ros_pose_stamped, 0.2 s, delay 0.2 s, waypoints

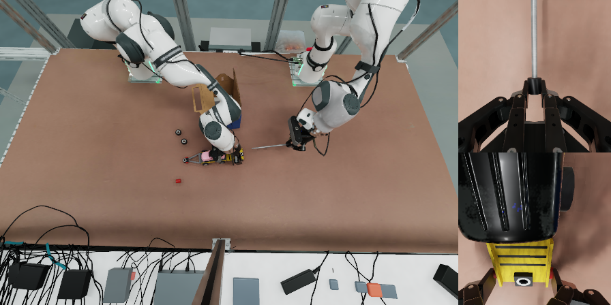R 540 90 11, -4 34 -94, -99 -12 0, 72. L 511 331 104, 2 -26 -96, -99 -12 1, 20. Camera 839 28 932, -32 0 -95, -2 100 1
right_pose: {position: {x: 0.5396, y: 0.0896, z: 0.0112}, orientation: {x: -0.739, y: 0.651, z: 0.127, w: 0.115}}
right_gripper: {position: 0.0715}
left_pose: {position: {x: 0.5106, y: 0.3310, z: 0.1044}, orientation: {x: 0.741, y: -0.658, z: 0.096, w: 0.093}}
left_gripper: {position: 0.0202}

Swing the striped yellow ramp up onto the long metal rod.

right_pose: {position: {x: 0.5387, y: 0.0849, z: 0.0359}, orientation: {x: -0.732, y: 0.646, z: 0.160, w: 0.142}}
right_gripper: {position: 0.0311}
left_pose: {position: {x: 0.5107, y: 0.3311, z: 0.1043}, orientation: {x: 0.742, y: -0.658, z: 0.094, w: 0.089}}
left_gripper: {position: 0.0000}
